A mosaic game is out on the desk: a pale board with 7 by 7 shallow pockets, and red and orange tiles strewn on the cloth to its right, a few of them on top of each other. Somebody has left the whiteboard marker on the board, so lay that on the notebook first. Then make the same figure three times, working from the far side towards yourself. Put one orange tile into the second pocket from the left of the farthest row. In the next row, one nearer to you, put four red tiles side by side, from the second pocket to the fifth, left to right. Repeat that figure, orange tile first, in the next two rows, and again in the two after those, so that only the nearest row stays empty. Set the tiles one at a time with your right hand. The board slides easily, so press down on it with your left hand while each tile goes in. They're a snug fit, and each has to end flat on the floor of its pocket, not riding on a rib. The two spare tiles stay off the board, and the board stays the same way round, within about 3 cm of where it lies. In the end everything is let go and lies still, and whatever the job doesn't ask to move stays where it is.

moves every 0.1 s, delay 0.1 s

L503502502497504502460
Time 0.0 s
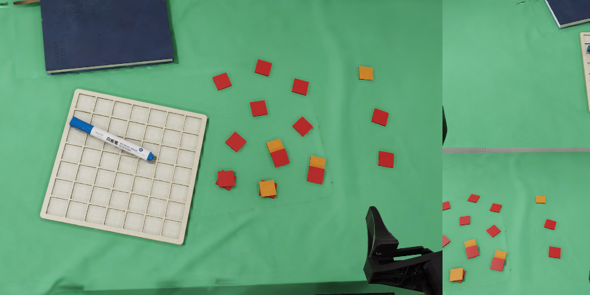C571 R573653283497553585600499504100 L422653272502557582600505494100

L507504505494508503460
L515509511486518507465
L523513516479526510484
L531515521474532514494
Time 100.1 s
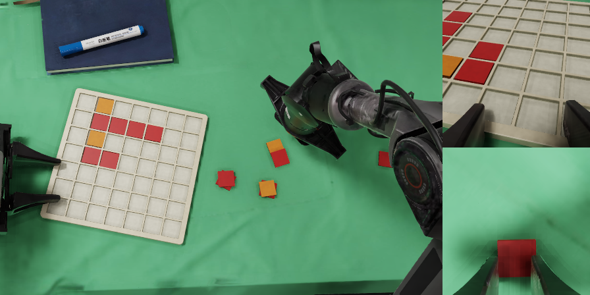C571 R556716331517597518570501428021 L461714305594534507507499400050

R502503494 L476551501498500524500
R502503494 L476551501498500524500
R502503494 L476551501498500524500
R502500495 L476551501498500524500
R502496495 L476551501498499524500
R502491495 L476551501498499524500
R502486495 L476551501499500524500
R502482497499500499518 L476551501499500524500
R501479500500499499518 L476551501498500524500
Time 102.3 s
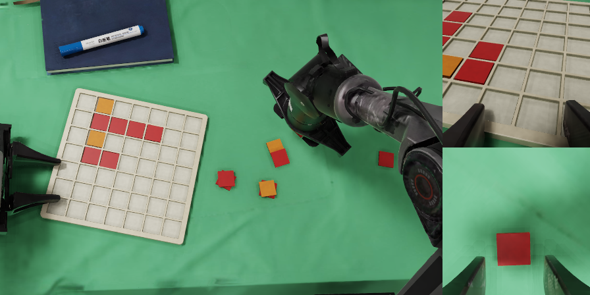C571 R557711330518597514569498428038 L461714305594534507507499400050

R502499504 L477550501498500524500
R502498504 L477550501498500524500
R502498504 L477550501498499524500
R501499503 L476550501498499524500
R500499503 L476551501498500524500
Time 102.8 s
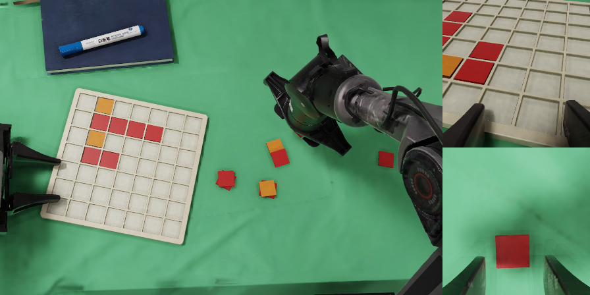C571 R557711331518597514569497428038 L461714305594534507507499400050

R500499503 L477550501498500524500
R500499502 L477550501498500524500
R499499502 L477550501498499524500
R499499502 L477550501498499524500
R499499502 L477550501498500524500
L477550501498500524500
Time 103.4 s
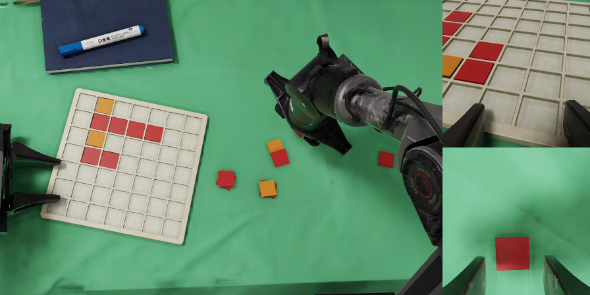C571 R557711331519597514569497428038 L461714305594534507507499400050

L477550501498499524500
L477550501498499524500
L477550501498500524500
R497507498 L477550501498500524500
R495514496 L477550501498499524500
R496516496 L477550501498499524500
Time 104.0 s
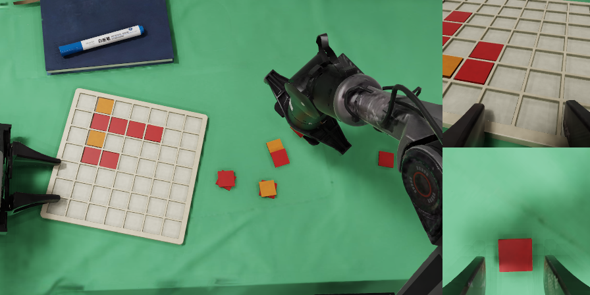C571 R557712332518597515569498428038 L461714305594534507507499400050

R497516495 L477549501498500524500
R499512493 L477549501498500524500
R500508492 L477549501498499524500
R501506491 L477549501498499524500
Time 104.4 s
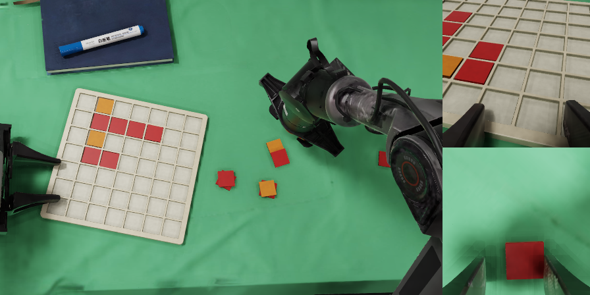C571 R556716332518597517569500428038 L461714305594534507507499400050

R501506489 L477549501498500524500
R502505489498500500482 L477549501498500524500
R502505489497500500482 L477549501498499524500
R501505490497500500491 L477549501498499524500
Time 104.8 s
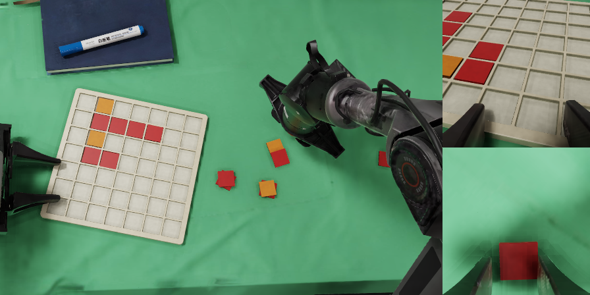C571 R556716332518597517569499428027 L461714305594534507507499400050

R500505492 L477549501498500524500
R500505492 L477549501498500524500
R500504492 L477549501498499524500
R501504492498500500507 L477549501498499524500
R501504492 L477549501498500524500
R501504492 L477549501498500524500
R501504492 L477549501498499524500
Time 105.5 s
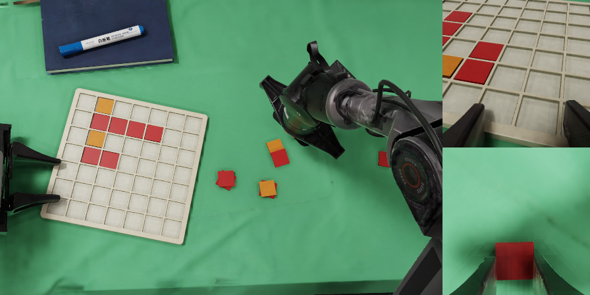C571 R556716331518597517569500428024 L461714305594534507507499400050

R501504492 L477549501498499524500
R501504493 L477549501498500524500
R501504493 L477549501498500524500
R501504492 L477549501498499524500
R501504493 L477549501498499524500
R501495495 L477549501498500524500
R500486496 L477549501498500524500
R487481494498499501504 L477549501498499524500
R475475493499498501500 L477548501498499524500
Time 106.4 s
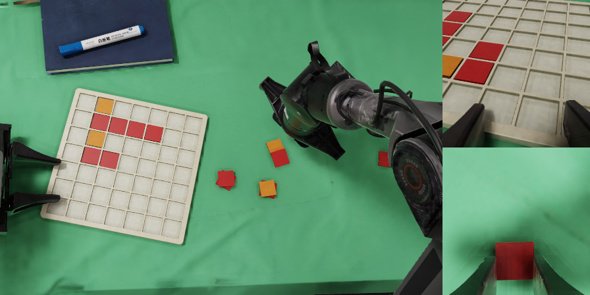C571 R555715329517597514569498428024 L461714305594534507507499400050

R451475491499492503500 L478549501498500524500
R434477489499487506500 L477549501498500524500
R423482486498481508500 L477548501498499524500
R419484484497478510500 L477548501498499524500
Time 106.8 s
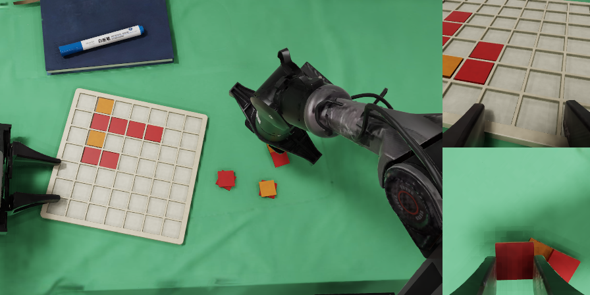C571 R540710325513598513576499435024 L461714305594534507507499400050

R417488482497476511500 L477549501498500524500
R417492481496475511500 L478548501498500524500
R418495480496476510500 L478548501498499524500
R418496481496477510500 L478548501498499524500
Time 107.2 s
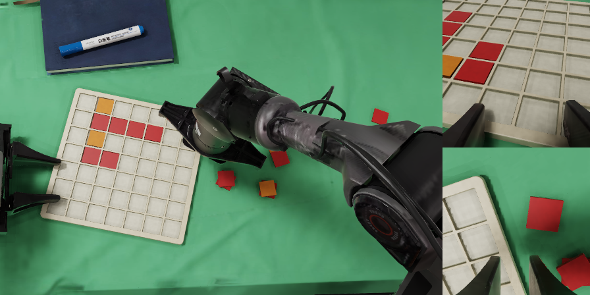C571 R511708317496599510591508460018 L461714305594534507507499400050

R500500500500500500500 L477548501498500524500
R500500500500500500500 L477548501498500524500
R506499504 L478548501498499524500
R492495503 L477548501498499524500
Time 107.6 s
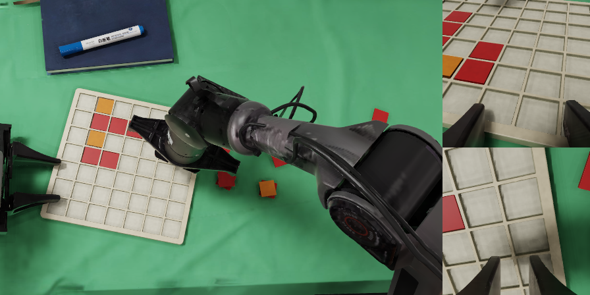C571 R506710314495600506593507464018 L461714305594534507507499400050

R492493502 L477549501498500524500
R494493503 L477549501498500524500
R494494504 L477549501498499524500
R494493504 L477549501498499524500
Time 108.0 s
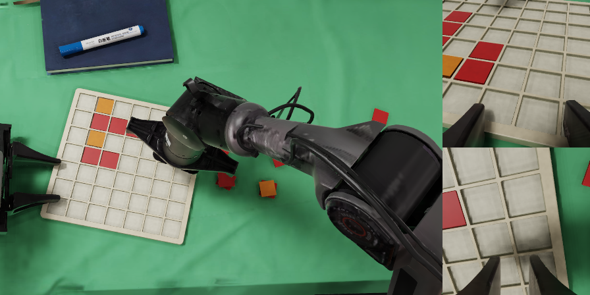C571 R505710314494600507593508465018 L461714305594534507507499400050

R495494503 L477549501498500524500
R498496501 L477549501498500524500
R499498500 L477549501498499524500
L477549501498499524500
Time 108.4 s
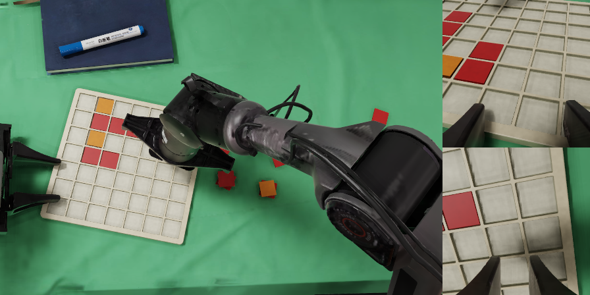C571 R504709315493599508594509466018 L461714305594534507507499400050

L477549501498500524500
R505493502501502499520 L477549501498500524500
R509488503501503498520 L477549501498499524500
R527487510505511493511 L477550501498499524500
R544489517509519487500 L477550501498500524500
